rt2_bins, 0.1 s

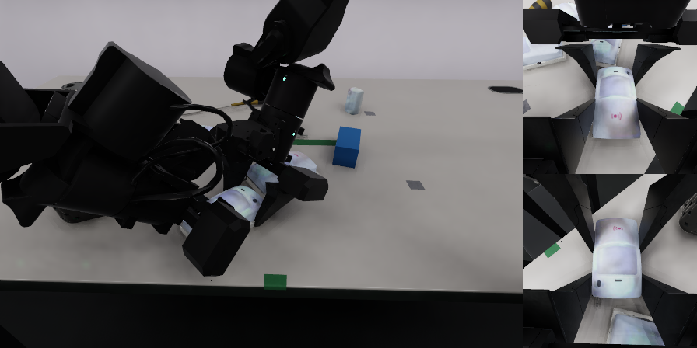R 199 29 12, -36 37 -86, 71 71 1, 65. L 166 63 30, 49 -49 -72, -71 -71 0, 59. Camera -98 2 293, 80 1 -60, 1 -100 0

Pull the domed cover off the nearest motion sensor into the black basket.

0 128 128 128 128 128 128 95 127 128 133 128 128 128 110
